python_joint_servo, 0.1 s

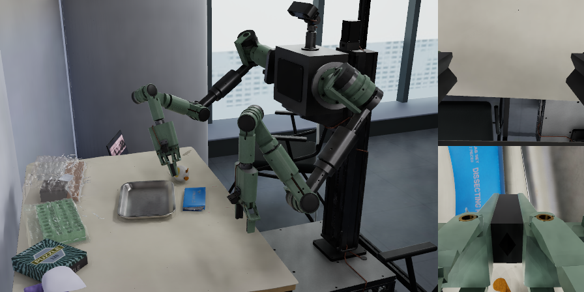R joints 152 -96 -82 -57 30 115 -36, 494 -51 101, -15 41 -90, 88 -36 -31, 0. L joints 50 81 -88 -109 -32 143 -37, 407 446 110, 0 -1 -100, 0 -100 1, 75. Camera 943 1675 858, -32 -88 -34, -94 35 0
right.servo_j([2.655, -1.672, -1.438, -0.994, 0.519, 2.002, -0.637])
right.gripper.move(0.000)
left.servo_j([0.866, 1.422, -1.537, -1.900, -0.562, 2.490, -0.647])
left.gripper.move(0.075)

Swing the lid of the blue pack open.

right.servo_j([2.707, -1.721, -1.461, -0.877, 0.526, 1.947, -0.728])
left.servo_j([0.874, 1.423, -1.537, -1.905, -0.561, 2.489, -0.647])
